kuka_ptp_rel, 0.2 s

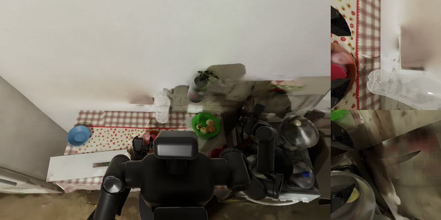R joints 10 -35 -30 -114 -89 65 -62, 397 -514 224, 48 -35 -80, -53 -84 5, 65. L joints 39 20 -12 -129 15 22 19, 334 181 140, 85 -7 -53, -7 -100 1, 81. Camera -155 39 1399, 49 -1 -87, -2 -100 -1

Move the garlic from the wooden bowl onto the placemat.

R: PTP_REL {A1 -2.73, A2 2.08, A3 4.62, A4 -0.24, A5 0.80, A6 -1.32, A7 -3.49}
R: GRIP(69.5)
L: PTP_REL {A1 -0.28, A2 -1.11, A3 -0.90, A4 -1.70, A5 0.41, A6 4.51, A7 2.05}
L: GRIP(72.0)
